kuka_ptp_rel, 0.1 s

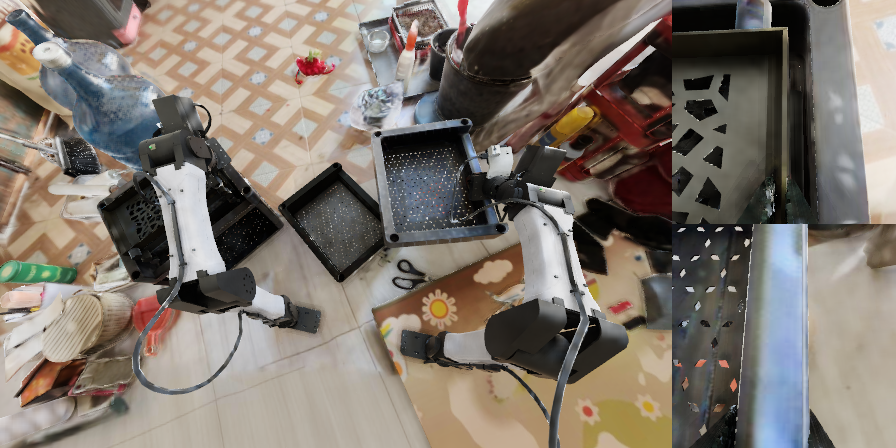R joints -9 102 86 -34 -16 -19, 479 -259 190, 64 17 -75, 26 -97 0, 30. L joints 26 100 115 -69 -20 -18, 358 467 309, 34 54 -77, 78 -62 -9, 7. Camera 89 16 777, 31 15 -94, 19 -98 -10

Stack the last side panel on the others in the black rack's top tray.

R: PTP_REL {A1 1.20, A2 0.39, A3 0.54, A4 -0.41, A5 -0.09, A6 -0.17}
R: GRIP(0.2)
L: PTP_REL {A1 0.17, A2 -0.03, A3 -0.11, A4 0.14, A5 0.11, A6 0.15}
L: GRIP(0.0)
